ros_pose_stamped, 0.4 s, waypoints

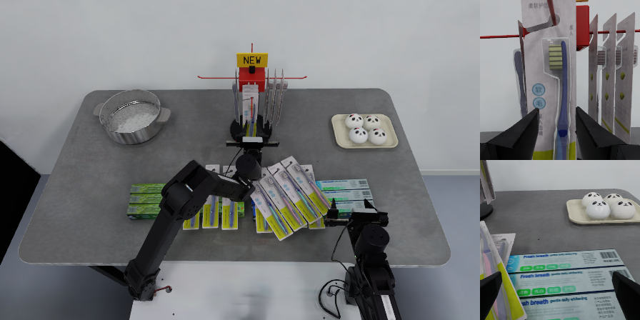R 239 -304 112, 97 -2 -26, -2 -100 -3, 92. L 492 -7 181, 97 1 22, 2 -100 -4, 30. Camera -153 3 918, 56 3 -83, 2 -100 -2
right_pose: {position: {x: 0.2390, y: -0.3039, z: 0.1119}, orientation: {x: -0.793, y: 0.018, z: -0.610, w: 0.004}}
right_gripper: {position: 0.0920}
left_pose: {position: {x: 0.4915, y: -0.0073, z: 0.1810}, orientation: {x: -0.623, y: 0.009, z: -0.782, w: 0.018}}
left_gripper: {position: 0.0300}

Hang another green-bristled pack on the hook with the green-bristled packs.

left_pose: {position: {x: 0.4538, y: -0.0001, z: 0.1823}, orientation: {x: -0.693, y: -0.003, z: -0.721, w: 0.015}}
left_gripper: {position: 0.0297}
